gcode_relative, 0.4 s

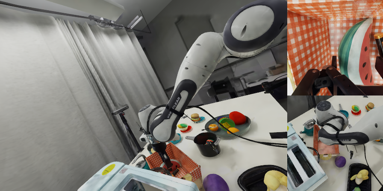R 770 40 42, 14 -4 -99, -77 63 -13, 66. Camera 343 449 469, 66 -75 -6, -69 -58 -44

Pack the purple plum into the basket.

G91 G1 X-13.2 Y0.2 Z19.6 A-0.1 B0.1 C0.1 S65.3
